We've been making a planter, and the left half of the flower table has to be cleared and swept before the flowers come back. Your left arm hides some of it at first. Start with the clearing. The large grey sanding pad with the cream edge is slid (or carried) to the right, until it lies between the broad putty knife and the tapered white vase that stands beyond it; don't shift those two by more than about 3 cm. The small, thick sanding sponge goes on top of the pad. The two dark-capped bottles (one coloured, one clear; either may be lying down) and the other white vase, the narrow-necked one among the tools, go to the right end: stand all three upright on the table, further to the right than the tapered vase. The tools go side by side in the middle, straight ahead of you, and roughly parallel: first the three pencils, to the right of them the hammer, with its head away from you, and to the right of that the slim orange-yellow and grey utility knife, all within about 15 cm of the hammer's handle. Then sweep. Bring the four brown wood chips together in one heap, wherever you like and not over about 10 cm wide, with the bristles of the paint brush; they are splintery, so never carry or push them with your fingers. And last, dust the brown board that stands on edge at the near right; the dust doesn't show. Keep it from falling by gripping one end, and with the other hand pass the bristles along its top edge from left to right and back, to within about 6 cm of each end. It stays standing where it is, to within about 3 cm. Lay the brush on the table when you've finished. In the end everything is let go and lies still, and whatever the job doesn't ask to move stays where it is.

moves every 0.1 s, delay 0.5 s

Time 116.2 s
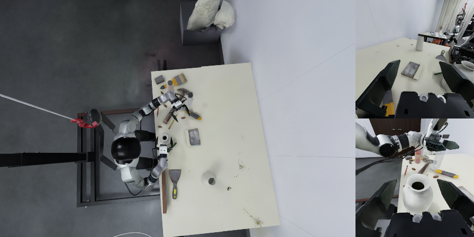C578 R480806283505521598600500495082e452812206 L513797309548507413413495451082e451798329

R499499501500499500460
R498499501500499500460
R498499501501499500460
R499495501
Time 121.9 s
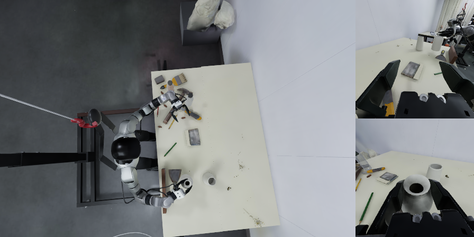C578 R520795210581523554555504416045e444802190 L513797309548507413413495451082e451798329

R502490461498512497490
R502489454498515497490
R502489464498512497490
R500490464498512497490
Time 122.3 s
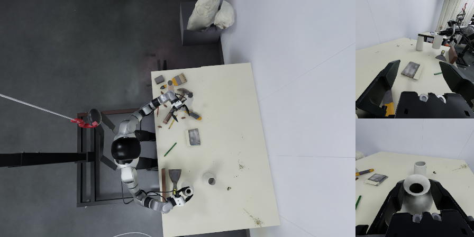C578 R522795196588524541541504409045e443801188 L513797309548507413413495451082e451798329

R499489461498513497490
R498489454497515497490
R498489465497511497490
R497489465497511497490
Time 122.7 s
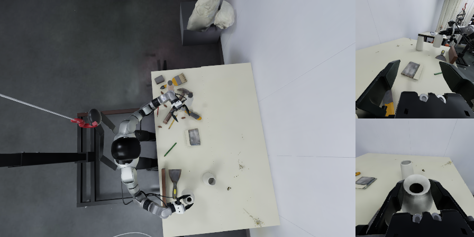C578 R522795184593524527527504404045e442799187 L513797309548507413413495451082e451798329

R495489461497513497490
R494489454497515497490
R495488467497511497490
R495489467497511497490
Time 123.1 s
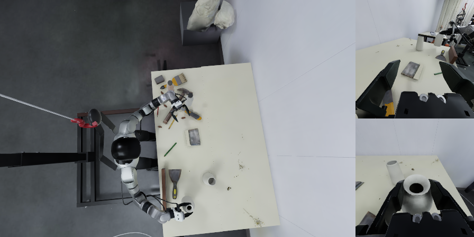C578 R522796173596525515515504401045e442798186 L513797309548507413413495451082e451798329

R494488465496512496490
R491489457496516497490
R490491456496516497490
R489493456496516497490
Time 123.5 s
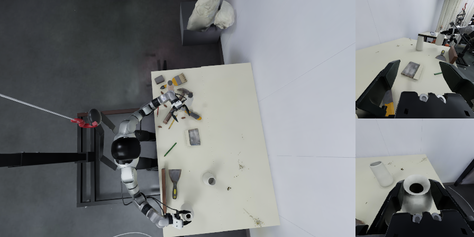C578 R520796161597526500500503400045e442797186 L513797309548507413413495451082e451798329

R490494460496515497490
R490498466496513497490
R492500471496511497490
R493500475496510497490
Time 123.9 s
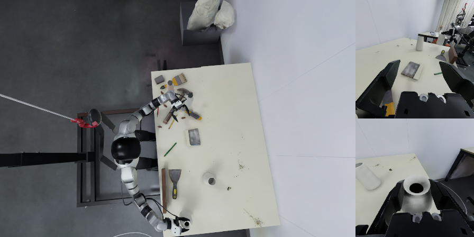C578 R517798149595526485484503401045e442795185 L513797309548507413413495451082e451798329

R496497483496506497490
R498498491496503497490
R501498496496501497490
R502498498496500497490
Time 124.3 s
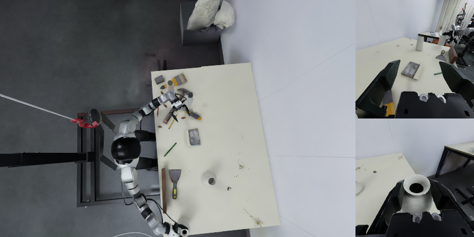C578 R514801137591526469467503406045e443794185 L513797309548507413413495451082e451798329

R501496497496500498490
R502496498496499498490
R501498499497499499490
R501501499497499499490
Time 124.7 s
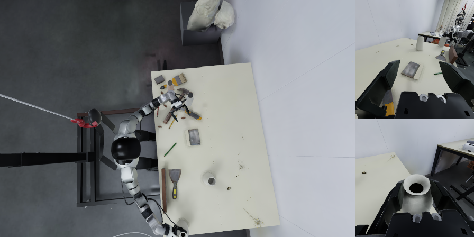C578 R512806132589526462460502408045e444795185 L513797309548507413413495451082e451798329

R501503500
R501504500
R500503500499500501538
R500503500500500502538
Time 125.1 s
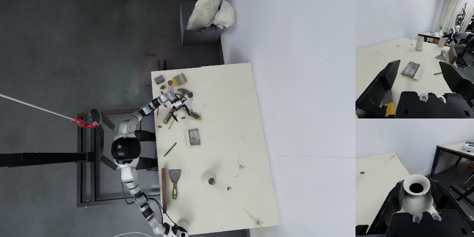C578 R512807131589524461460502409045e444796186 L513797309548507413413495451082e451798329

R500502500500500502531
R500497499498500501512
R500495499
R500495499
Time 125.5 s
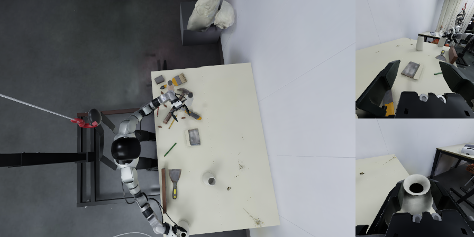C578 R512807131590521461460501408048e445796186 L513797309548507413413495451082e451798329

R500495500
R500495499
R500495499
R500495499
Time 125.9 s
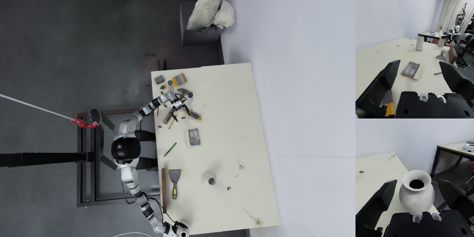C578 R512810131589523461460502408081e445796186 L513797309548507413413495451082e451798329

R500495499
R500495499
R500495499
R500495499
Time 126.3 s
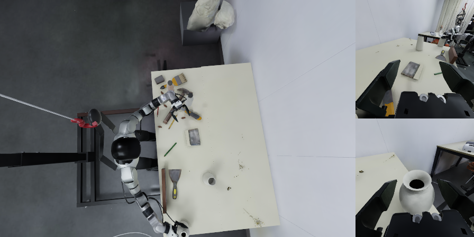C578 R512810132589523461460502408081e445797186 L513797309548507413413495451082e451798329

R500495499
R500495499
R500495499
R500496499
R500497499
R500497499
R500498499
R500498499
R500498499
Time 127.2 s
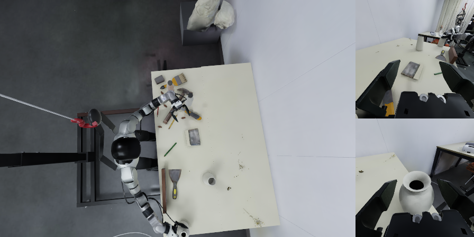C578 R512809131589523461460501408081e445796186 L513797309548507413413495451082e451798329

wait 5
R497496502 L503504499500497499500
R494493503 L506508498500494498500
R488486506 L508514500500487496500
R484483508 L509517503500482495500
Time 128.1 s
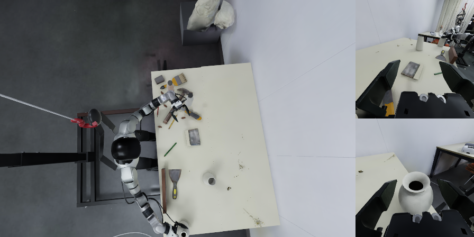C578 R512809131589523461460500408081e444796186 L513797309548507413413495451082e450799329

R481479510 L506517509499478494500
R481476511 L504514514499477493500
R487484507 L499512519500476493500
R493492504 L496511521500476494500e471516494
R497498500 L493509523501476495500e470514493
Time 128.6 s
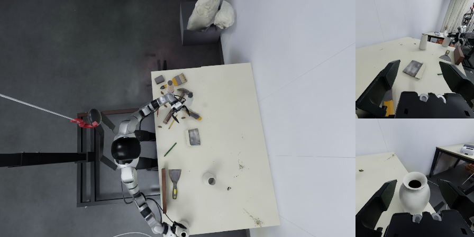C578 R509806132589524461460498408081e441798186 L515803309557507418418494443082e447803327

R497501499 L491507523500477495500
R497501499 L490505523499477495500
R497501499 L488505526500476496500
R497501499 L489504528502476497500
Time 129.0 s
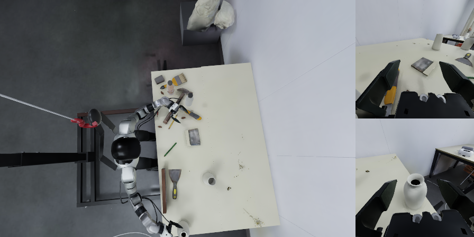C578 R504800135589523461461499408081e434799186 L515812315580504440440497420082e436812324

R497501499 L490503529502476498500
R497501499 L494503531502476498500
R498501499 L496503530502477499500
L498503522502484500500
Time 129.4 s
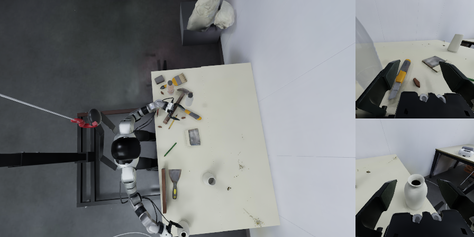C578 R504800135589522461461499408081e434799186 L512816322592501462462497408082e428816321

L498504518502487501500
L499505516502488501500
L499505515501488501500
L499504513501490501500
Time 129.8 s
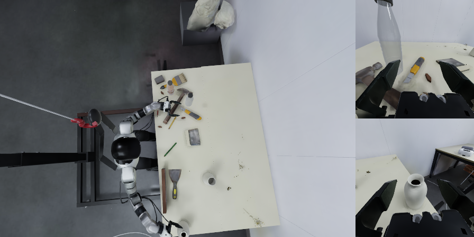C578 R503800135589522461460499408081e434799186 L510818332599499490490497401082e422819316

L499505510501493502500
L499505508501494502500
L499506508501494502500
L499506508501493502500
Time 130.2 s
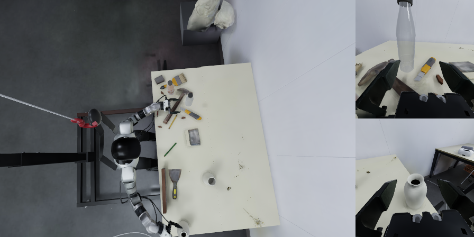C578 R503800135589522461460500408081e434800186 L510819340600499508508498400082e422820314

L500507508501493502500
L499505505501495501500
L499504502
hold
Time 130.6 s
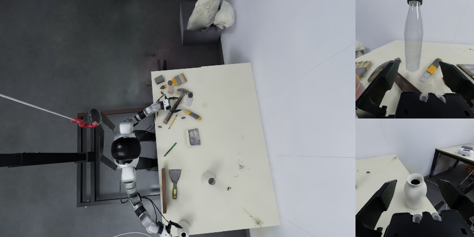C578 R503800135589522461460500408081e434800186 L510820343599500515515499401082e423820313

hold
hold
hold
hold
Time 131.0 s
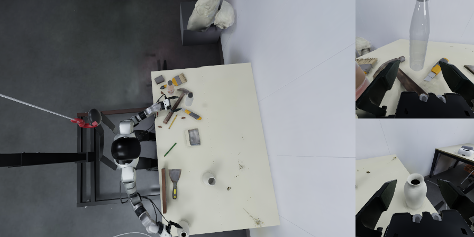C578 R503800135589522461460500408081e434800186 L510821345597501522522499403082e424820312

hold
L507501502
L515501505
L526501509
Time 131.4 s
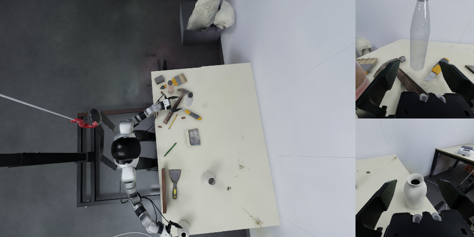C578 R503800135589522461460500408081e434800186 L510821345597501523523499403082e424821312

L532501511
L532503509
L529505507
L524505505
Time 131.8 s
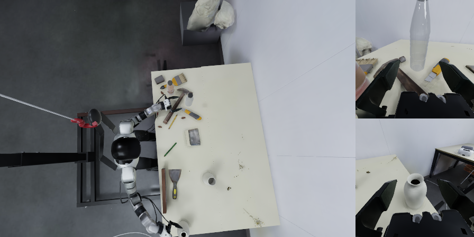C578 R503800135589522461460500408081e434800186 L512821346597501523523499403082e427820313

L521503504
L515502502
L512501501
L507499500501502501460
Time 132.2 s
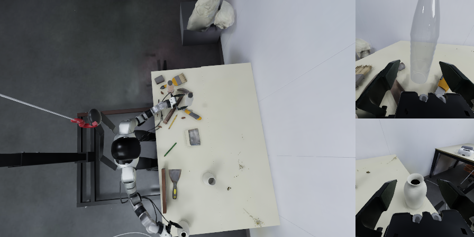C578 R503800135589522461460500408081e434800186 L522821349597500524524499403082e436818315

L505498499501502500460
L503497499501501500460
L503497499500501500460
L503497499500501500460
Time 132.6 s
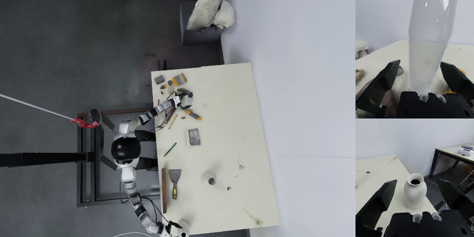C578 R503800135589522461460500408081e434800186 L528822351597502524524499403082e444814316

L503497499500501500460
L502493499
L502489499
L502480499
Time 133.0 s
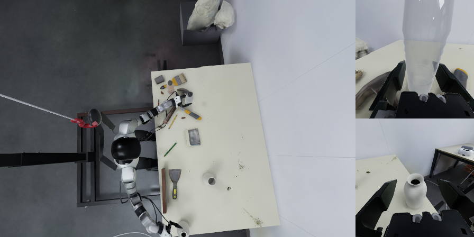C578 R503800135589522461460500408081e434800186 L529822351597502523523500403054e445813317

L503472498
L503467499
L503466498
L502477498
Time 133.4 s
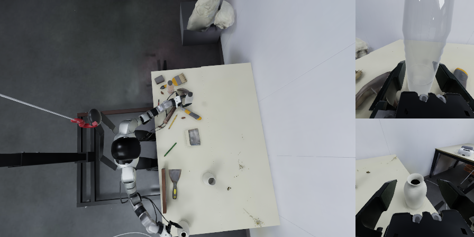C578 R503800135589522461460500408081e434800186 L529822351597503523523500403053e445814317

L502487498
L502493499
L502494499
L502493499
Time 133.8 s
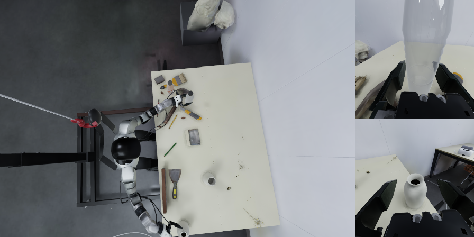C578 R503800135589522461460500408081e434800186 L529815351597503523523500403053e444814317

L502493499
L502493499
L502493499
L502493499
